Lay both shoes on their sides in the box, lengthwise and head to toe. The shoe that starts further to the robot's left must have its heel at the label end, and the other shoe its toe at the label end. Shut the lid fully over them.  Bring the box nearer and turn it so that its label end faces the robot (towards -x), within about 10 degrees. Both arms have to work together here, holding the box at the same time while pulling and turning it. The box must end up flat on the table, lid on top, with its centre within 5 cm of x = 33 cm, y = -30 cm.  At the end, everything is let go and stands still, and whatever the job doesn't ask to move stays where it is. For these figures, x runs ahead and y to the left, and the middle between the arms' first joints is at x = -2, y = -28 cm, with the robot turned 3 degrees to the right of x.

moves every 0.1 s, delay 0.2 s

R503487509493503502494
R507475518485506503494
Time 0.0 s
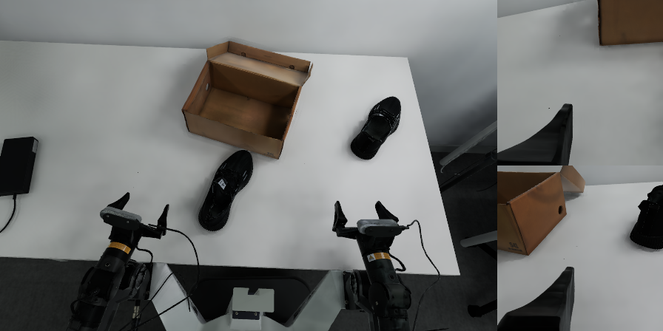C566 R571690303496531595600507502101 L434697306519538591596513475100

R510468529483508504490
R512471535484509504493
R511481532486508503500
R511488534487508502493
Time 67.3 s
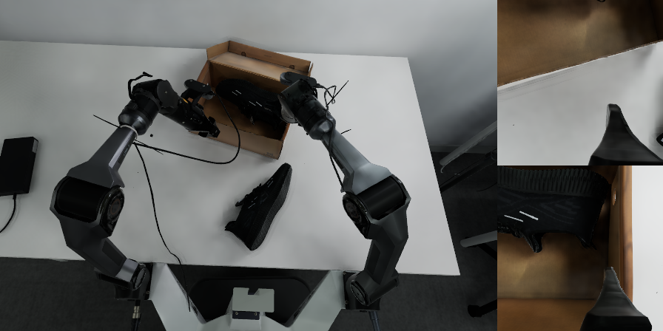C566 R531686366510592539595502469043 L475686355543589515577473443037

L479497548508488508500
L483498536507491506500
L482497535507490506500
L480496540508489506500
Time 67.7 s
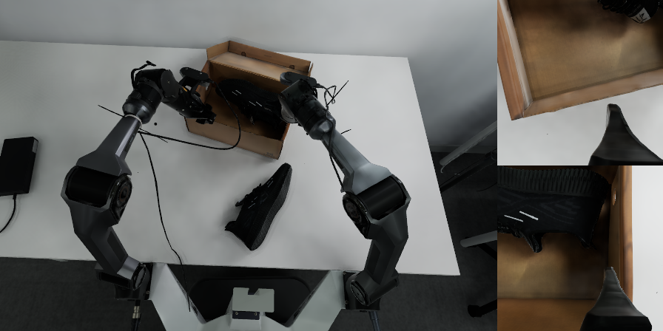C566 R531686366510592539595502469043 L470687366534591522584481449037

L478495544509488507500
L482495536508490506500
L484495531508491505500
L485495529507492504500
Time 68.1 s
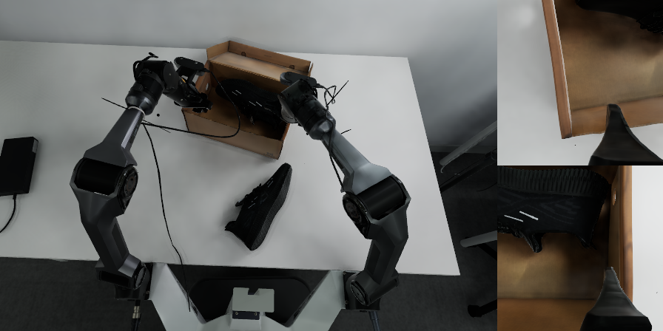C566 R531686366510592539595502469043 L465687376526592529589489456037

L486494528507493503500
L487494525507493503500
L489494521507494502500
L491494519506495502500
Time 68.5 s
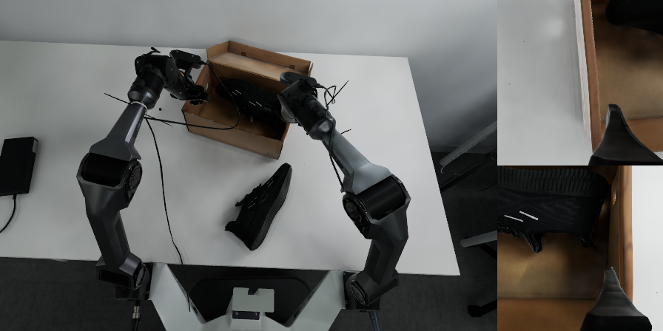C566 R531686366510592539595502469043 L461688383519592534592495461037

L492494518506495502500
L493493518506495502500
L493493517506496501500
L493493517506496501500
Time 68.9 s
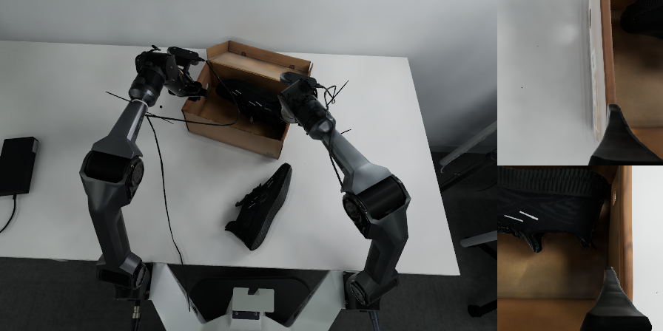C566 R531686366510592539595502469043 L459688386516592536593497464037

L494494514506497501500
L496494512505497501500
L497493511505498501500
L498493511505498500500
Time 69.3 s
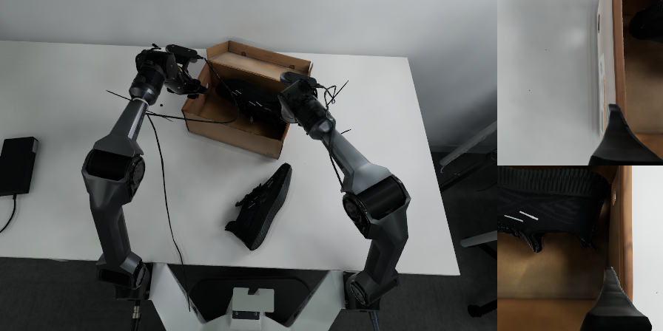C566 R531686366510592539595502469043 L458688388514591538594499466037

L498493510505498500500
L498494509505498500500
L498495508504498500500
L499496506503499500500
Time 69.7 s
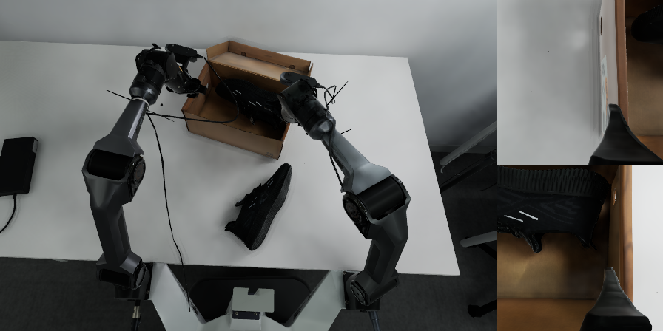C566 R531686366510592539595502469043 L457688389514591539594500467037

L500497503
L500499502
hold
hold
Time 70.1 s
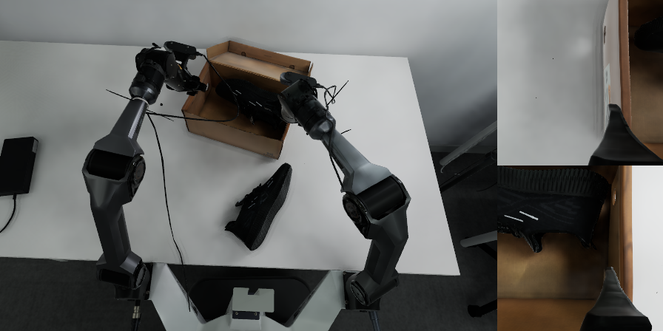C566 R531686366510592539595502469043 L457686391513590542595501468037

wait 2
R500508500498501499500 L500508500498500500500
R500516500496501498500 L500515499495500501500
R500520500494501497500 L500519499494500501500
R500522500494501497500 L500518498493500501500
R500521500495501498500 L500518496494500501500
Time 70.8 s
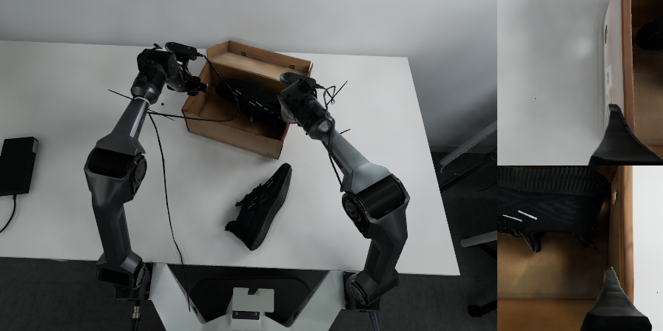C566 R531687366511592537595501469043 L457689392513590541595501468037

R500518500 L500517495494500501500
R500517500 L500516495495500501500
R499517500 L500515495495500501500
R499514500 L500511495496501501500
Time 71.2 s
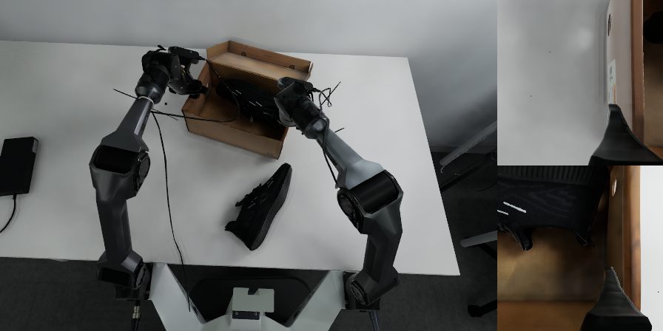C566 R531692366513593534595498468043 L457694392512592537595500468037

R499514500 L500511495497501501500
R499514500 L500511495
R499516500 L500513495
R500516500 L501512496
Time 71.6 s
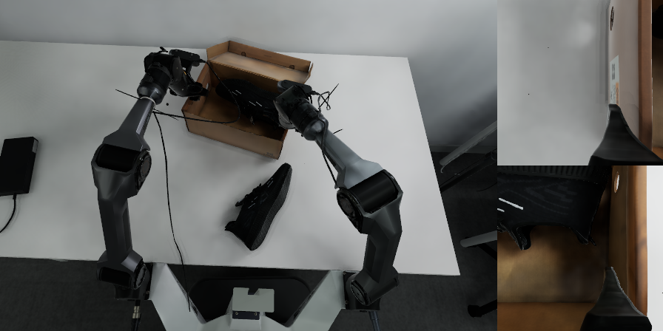C566 R531695366513593533595499468043 L457697392511593535595500469037

R500513500499500499460 L501509497498501500462
R501510501499500499460 L501505497499501500462
R501507501500500499472 L501504497499501500478
R501507500499500499490 L500504497499501501490
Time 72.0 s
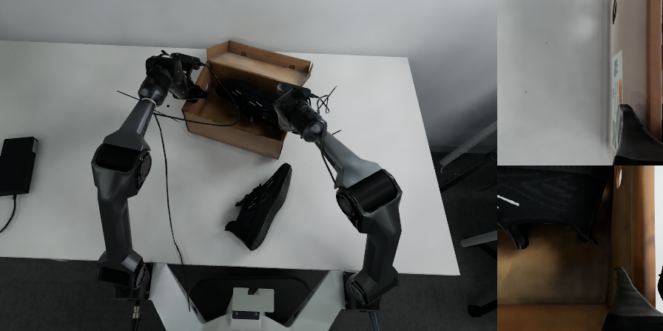C566 R531698365512594533595499468019 L457699391511593534595500469016

R501507500499500499490 L500503497499501501490
R502507501499500499490 L500504497499501500490
R501506501 L501503497
R501506500 L500503497
R500506500 L500503497
R500505500 L500503497
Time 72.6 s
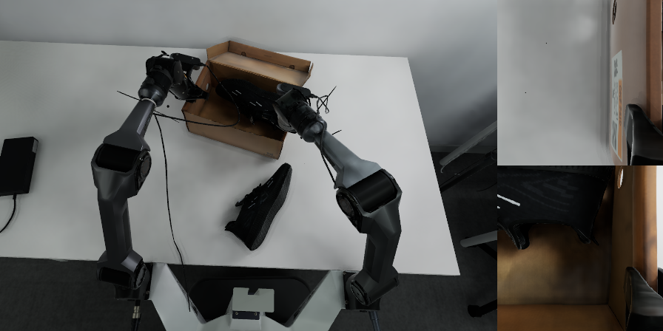C566 R531698365512594533595499468011 L457699391511593534595500469010

R500505500 L500503498
R500505500 L500502498
R500505500 L500502498
R500504500 L500502498
R500504500 L500502498
R500504500 L500502498
R500504500 L500502498
R500504500 L500502499
R500504500
R500504500
R504504506500494499490 L500501489499494501490
R508504511500488499490 L501502479499488501490
R511504516499484500490 L500502471499483500490
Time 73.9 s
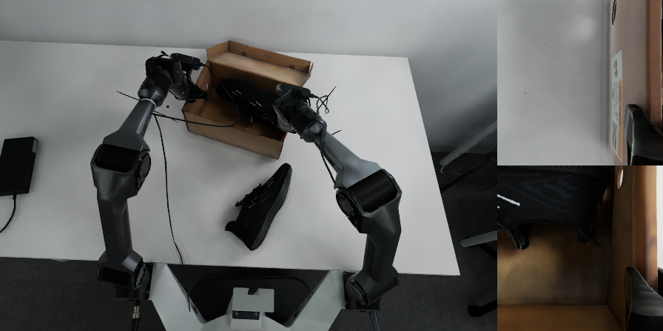C566 R531698366512593533595499469011 L457699391512593535595500469010

R512504518499482500490 L502502467499481501490
R510504519499481501490 L504502467499481501490
R508504520499481501490 L504501467499481501490
R506503521499481501490 L505501468499481501490
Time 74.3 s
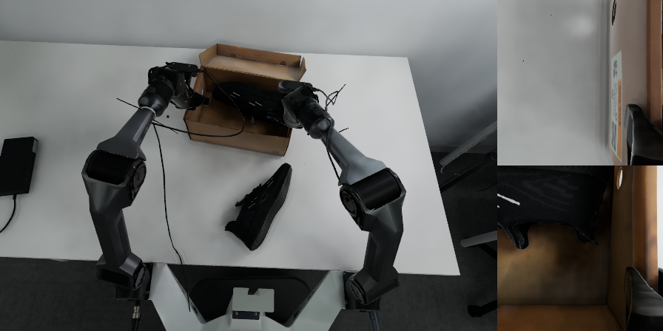C566 R534698370508593535599498485011 L457699383506593537599499485010

R503504522500481501490 L506501468499481501490
R501504522500481501490 L507501468499481501490
R500503522500481501490 L508501468499481501490
R500500500500500500490 L500500500500500500490
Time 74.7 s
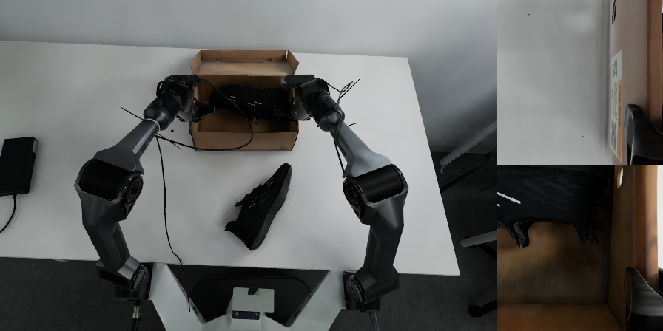C566 R537698375501594535600498505011 L459699373499593537600499506010

R500500500500500500490 L500500500500500500490
R500502492499503500490
R500501493
R500501493
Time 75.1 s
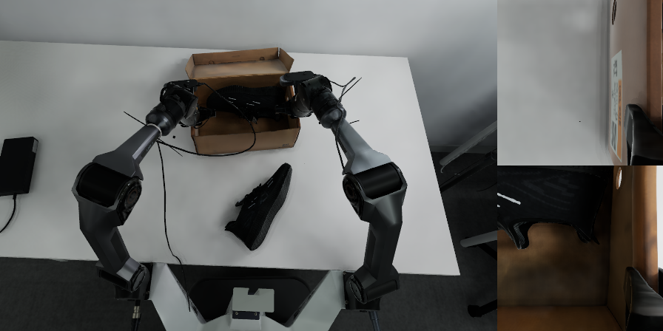C566 R537698378499593537599497511011 L459700370496593536599499512010

R501501493
R501501494
R502501497498498500490 L503499493500496500490
R502500500498495500490 L505499487500493500490
R501499503498490500490 L508499480500489500490
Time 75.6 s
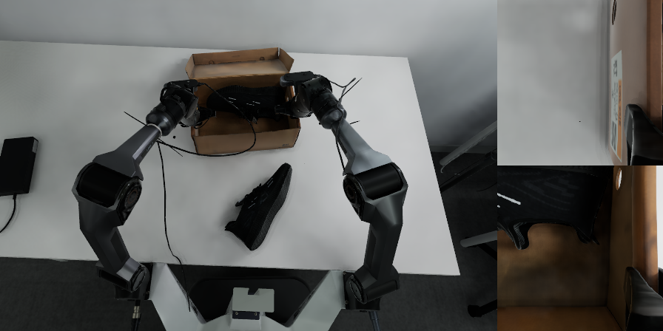C566 R537698378499593537599497511011 L459699370496593537599500512010

R500499506498487500490 L510499476500487500490
R499500505498490500490 L507499481499490500490
R497500504498490501490 L506499482499490499490
R496500505498491501490 L505499482499490499490
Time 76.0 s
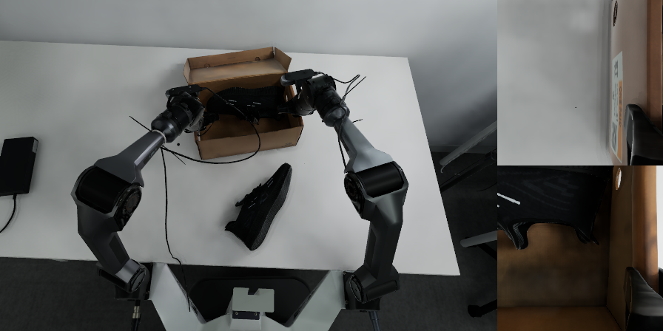C566 R539698379496593537598496520011 L462700365492592537598500522010

R495500505498490501490 L505499482499490499490
R494500502498492501490 L503498486499492500490
R494500501498494502490 L503498487499493500490
R494500501498494502490 L503498487499493499490
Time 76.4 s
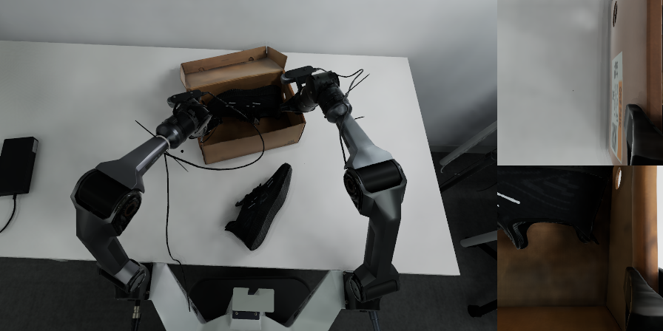C566 R539698382494593536596496528011 L464700361489592537595500530010

R494500502498494502490 L502499487499493499490
R494500502499494502490 L502499487498493499490
R494500502499493501490 L503499487498493499490
R494500501498494501490 L503499488498493499490
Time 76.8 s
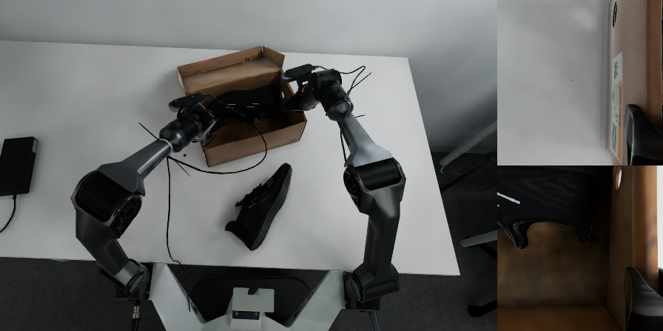C566 R539698383492593535594496533011 L465700359487592537594500535010

R494500500498496501526 L501499490498495500526
R494500499499497502526 L499499492498496500526
R494498498499498502519 L499497495499497499518
R494488499501498503500 L501494502502497497500
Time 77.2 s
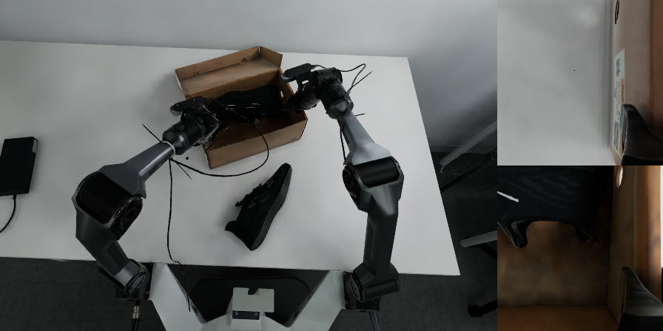C566 R539700384491594533593496537025 L465700355484593534593502538025

R494483500503498503500 L503493505503498496500
R495484501503499502500 L503493505503498497500
R496485501503499502500 L502493504503498497500
R498488501 L501493504502498498500
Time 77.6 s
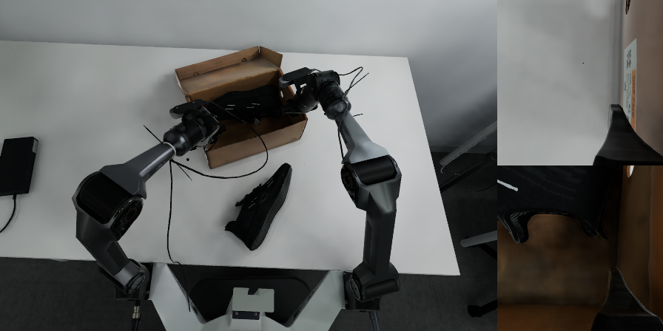C566 R538702383490595531593498538035 L465701354482593532592504539035

R499493501 L501494504
R500497501 L501496503
hold
hold
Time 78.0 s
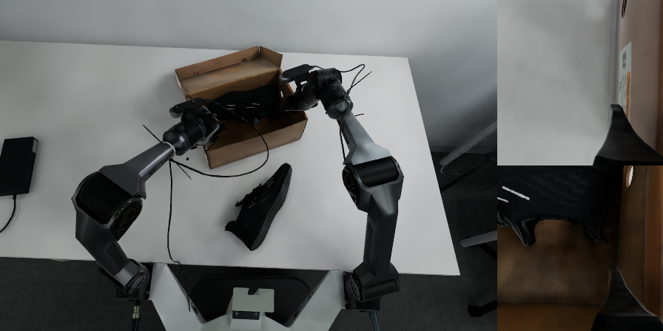C566 R538699383488594533592498539035 L465700355484593533592502540035

hold
R500484500501500500500 L501483500502500499500
R501467501502500500500 L501467500
R512462496502501500507 L511466496503506498511
R524466491501503500507 L520474490502511498511
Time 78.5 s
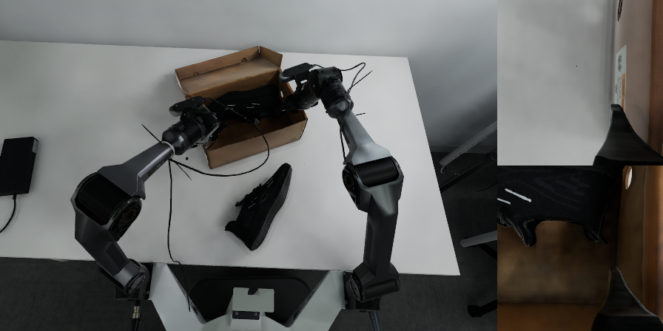C566 R537698383488594533592498539035 L466699355484593534592501540035

R529476491500503499500 L524486488501513499505
R536488488498504499500 L529495487500514499508
R539497483497504499500 L531500486500515498507
R542500480496504499500 L533503485500517498500
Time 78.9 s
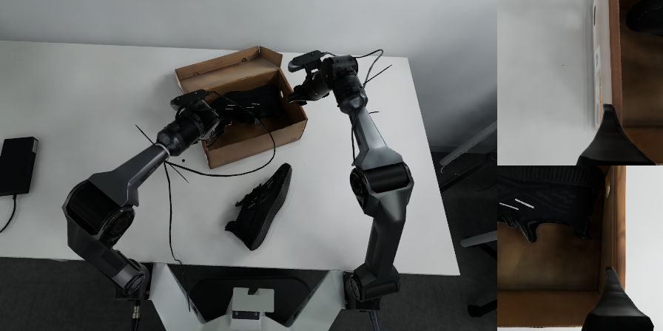C566 R543684382488592537593497538042 L471688353491592539594496533047

R542500478497504499506 L534505484501518498508
R541500477498504499506 L533507482501518498508
R539500476498504499500 L533507481501517498500
R537501475498504500500 L533506480501517497508
